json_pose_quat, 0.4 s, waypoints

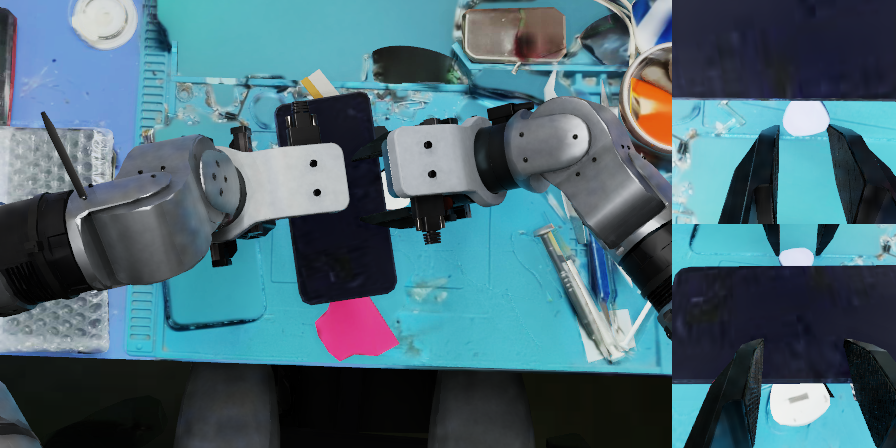R 224 -12 24, -11 82 -57, 99 14 0, 44. L 211 70 23, 3 -20 -98, -99 -15 0, 25. Camera 146 1 715, 7 2 -100, 0 -100 -2
{"right": {"position": [0.224, -0.012, 0.024], "rotation": [0.350, -0.581, -0.668, -0.306], "gripper": 0.044}, "left": {"position": [0.211, 0.070, 0.023], "rotation": [0.068, 0.753, -0.650, 0.079], "gripper": 0.025}}

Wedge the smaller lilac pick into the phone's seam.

{"right": {"position": [0.222, -0.013, 0.021], "rotation": [0.350, -0.588, -0.665, -0.299], "gripper": 0.045}, "left": {"position": [0.213, 0.060, 0.022], "rotation": [0.087, 0.748, -0.651, 0.100], "gripper": 0.013}}
